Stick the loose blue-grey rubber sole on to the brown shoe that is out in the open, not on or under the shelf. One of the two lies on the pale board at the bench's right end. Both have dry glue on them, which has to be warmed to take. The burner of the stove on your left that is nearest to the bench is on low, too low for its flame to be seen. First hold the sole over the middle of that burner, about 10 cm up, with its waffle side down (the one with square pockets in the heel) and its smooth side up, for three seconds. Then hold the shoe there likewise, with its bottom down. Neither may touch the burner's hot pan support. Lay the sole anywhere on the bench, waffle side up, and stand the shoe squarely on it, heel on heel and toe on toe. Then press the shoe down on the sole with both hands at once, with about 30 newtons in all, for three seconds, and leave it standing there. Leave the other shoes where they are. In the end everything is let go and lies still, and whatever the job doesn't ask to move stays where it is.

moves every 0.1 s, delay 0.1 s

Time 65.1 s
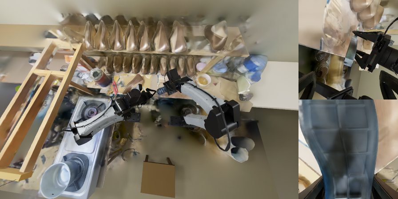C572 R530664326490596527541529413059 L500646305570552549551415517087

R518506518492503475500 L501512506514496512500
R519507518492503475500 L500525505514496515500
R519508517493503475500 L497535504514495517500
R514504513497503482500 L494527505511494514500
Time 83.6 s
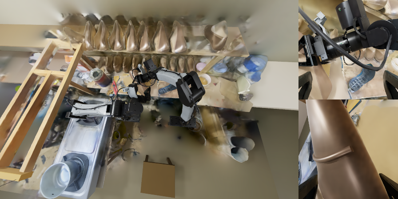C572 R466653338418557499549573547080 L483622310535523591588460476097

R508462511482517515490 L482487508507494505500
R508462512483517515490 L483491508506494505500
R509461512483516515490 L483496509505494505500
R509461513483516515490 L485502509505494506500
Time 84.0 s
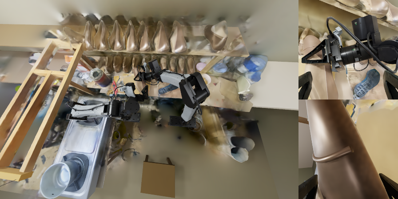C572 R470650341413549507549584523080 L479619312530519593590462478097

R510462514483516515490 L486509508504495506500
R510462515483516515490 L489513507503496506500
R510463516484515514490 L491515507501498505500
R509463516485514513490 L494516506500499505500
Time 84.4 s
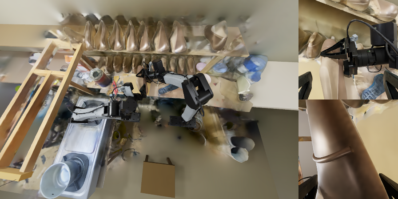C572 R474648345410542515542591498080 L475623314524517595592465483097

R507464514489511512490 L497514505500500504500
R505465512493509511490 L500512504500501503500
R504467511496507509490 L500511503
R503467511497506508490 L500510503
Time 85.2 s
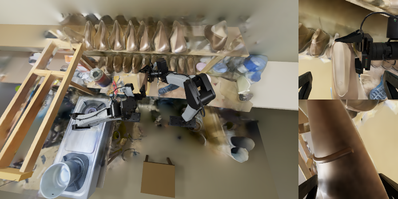C572 R478645349410538521531591472080 L474630317523518596593467484097

R501468509504503506490 L501503501
R500469508506502505490
R500469508507502505490
R500469508507502504490
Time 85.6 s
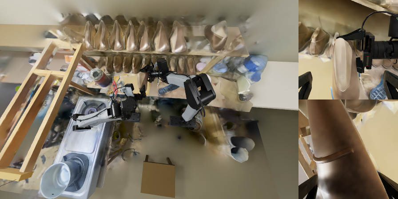C572 R478645350410537522529590469080 L474630317524518595593466483097

R500469507507502504490
R499472507506501504490
R499479507505501503490
R498487506503500502490
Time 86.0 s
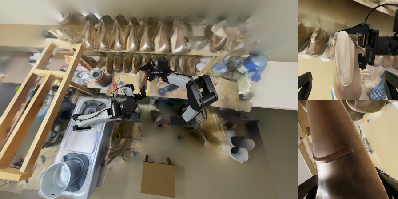C572 R479640350409534525527592472080 L474631317524518595593467483097

R497490505
R497491504
R498496502
hold
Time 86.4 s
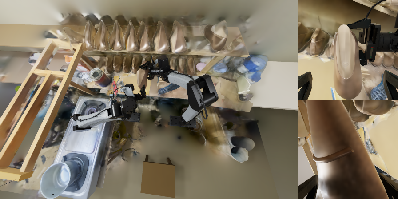C572 R478637352409532526525593474080 L474631317524518595593467483097

hold
hold
L501501506
L502502512
L505506521498500500500
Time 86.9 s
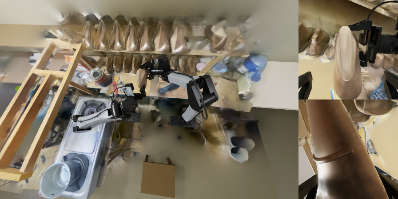C572 R478637352409532526525593474080 L473630319521516596592464486097

L510510524497502502500
L514513521496504504500
L515514516496506504500
L513511514496506502500
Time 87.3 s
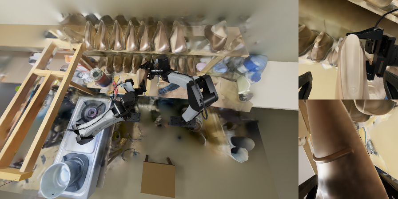C572 R478637352409532526525593474080 L474631327518516597592463489097

L510509513497504502500
L510508510497504501500
L509508508497503501500
L507507508497502501500
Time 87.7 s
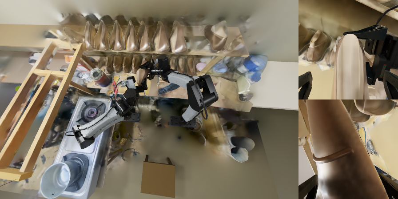C572 R478637352409532526525593474080 L475632331519518597592462489097

L505507508498502501500
L505505508
L505505506498502501500
L505506503498502501500
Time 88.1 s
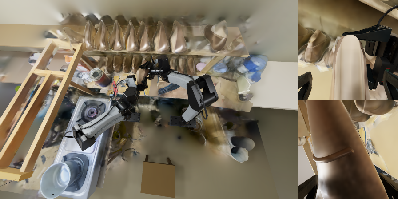C572 R478637351409532525525593474080 L476633334519519596592462489097

L504503501
L502502501
L502502501
L502502501
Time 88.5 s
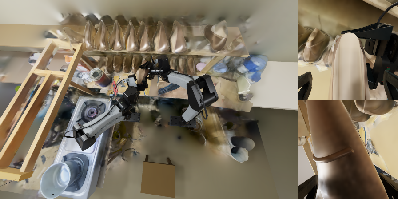C572 R478637351409532525525593474080 L477633334520519596592462488097

L502502500
hold
hold
hold
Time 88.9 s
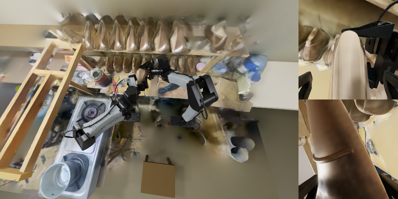C572 R478637351409532525525593474080 L477634334521520596592462488097

L501500500500500500460
L501500500500500500460
L500500500500500500460
L500499500500500500460
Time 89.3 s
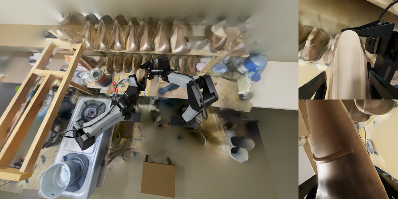C572 R478637351409532525525593474080 L478634334522520596592462487049

L499500500500499500460
L499500500500499500460
L499500500500499500460
hold
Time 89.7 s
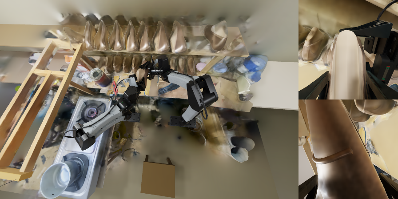C572 R478637351409532525525593474079 L477634334521520596592462488049

L498499500
L498499500
L498499500
L498499500
L498499500
L498499500
L498499500
L498499500
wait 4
R501500501500501500519
R501500501500501500519
R501500501500501500516
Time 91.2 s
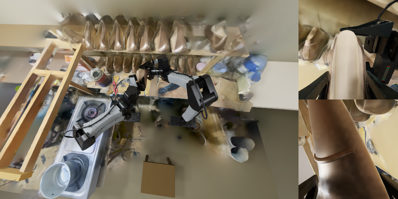C572 R478636352408531525524594475097 L476636334519522596593464490049

R502504499 L503495501
R502505498 L505495501501502498490
R502505499 L505495500501502498490
R515501495 L504494500501502498490
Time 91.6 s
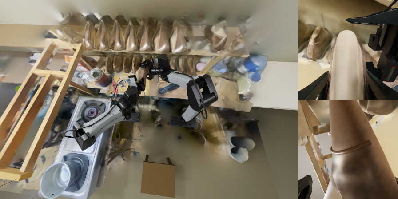C572 R478636352408531526524594475097 L476636334518522596593464491049

R528497491 L503495500
R532496488500500497500 L488491504501497499490
R528497485502499496500 L474487508502492499490
R521502484503497495500 L462483510502488499490
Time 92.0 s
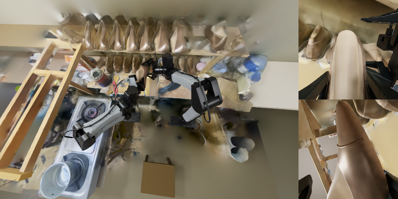C572 R486633352409532528525593473098 L473636335515523596593464494049

R514507486502497496500 L472481508504491498490
R512511488502498495500 L473476505505492498490
R511515487500498494500 L470473503505491498490
R513514487501499493500 L461470503506488499490
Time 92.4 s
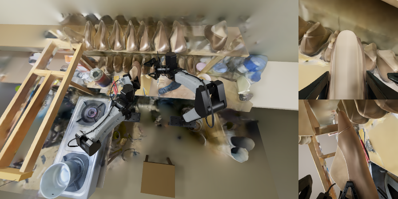C572 R489632349410535527528593476098 L462637337502525597593465507049

R511512490502499494500 L471468503507491499490
R511512490502499494500 L472465501508491499490
R513514490501500493500 L469466498507491500490
R515514490501500492500 L461466496507488501490
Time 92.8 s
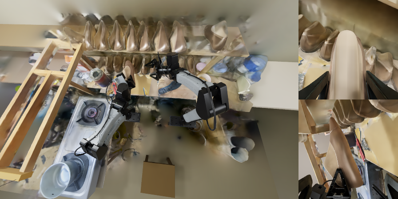C572 R492632347411538526532592477098 L450634338488524596592465520049

R513513492502501493500 L470467496507491501490
R513513493503501493500 L472467493507492501490
R515514491502501491500 L469468490506491502490
R518516490502501490500 L463468488506488503490
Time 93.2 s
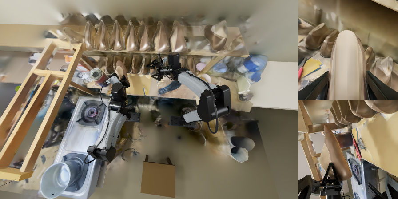C572 R495632345413542527537590478098 L438632335474523594588467533049

R514514493503501492500 L474468491507492503490
R515513493504501491500 L476469488506492504490
R517516491502501490500 L473472484505491505490
R520516491503501489500 L466471481505488505490
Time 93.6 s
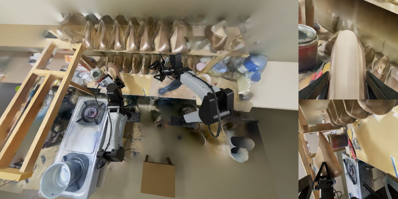C572 R499632344416547528542588480098 L427631332461523589584469545049

R522515491504501488500 L464471477504487507490
R523515489504501487500 L467473476503488507490
R522515490505501487500 L472475477502490508490
R524515490505501487500 L474477477501490509490
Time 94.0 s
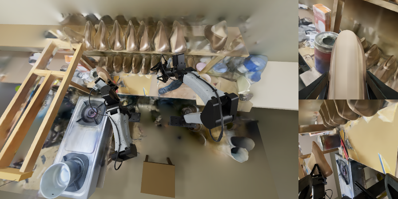C572 R504633341421553530550585483098 L413630323442522578574473562049

R527516488505501485500 L474479475499490509490
R527518488504501485500 L476482476498491509490
R528518487505500484500 L477485476496492509490
R531520485505500482500 L478488477494493509490
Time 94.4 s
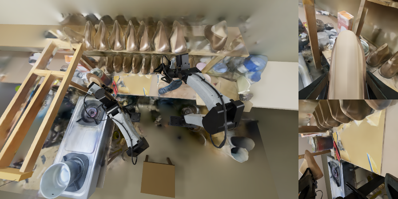C572 R511633338428560534559579486098 L402630314428522566563480575049

R532520485505500482500 L479492478493494508490
R534520485505500481500 L480499479491496507490
R537521484505500479500 L479506480490497505490
R537521483505500479500 L480509483489498505490
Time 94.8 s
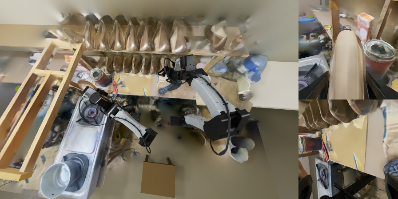C572 R521634334438569538571570489098 L392631304419524553552490585049

R539521483505500478500 L480516484488500502490
R541521481505500477500 L480522483488501500490
R537522483504500478500 L483519486490502500490
R540522482504500477500 L484518486492504499490
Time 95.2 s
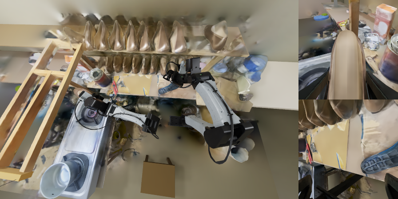C572 R531635329451575545582557493098 L384638295415531543545500589049

R543523480503500476500 L483516485493505499490
R538522482502500478500 L486513488495505499490
R538521482502499478500 L487512487497506499490
R539522481502500477500 L486509486499506499490
